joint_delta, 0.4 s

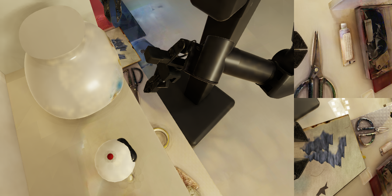R joints 79 -47 -43 -124 -25 1 41, 202 -354 95, 41 53 -74, 79 -61 0, 27. L joints -4 28 -33 -132 69 69 54, 331 28 60, 50 -28 -82, -47 -88 1, 1. Camera 573 316 719, -29 -36 -89, -74 67 -3

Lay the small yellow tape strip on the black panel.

R500500500500500500500499 L348537350505421544292499
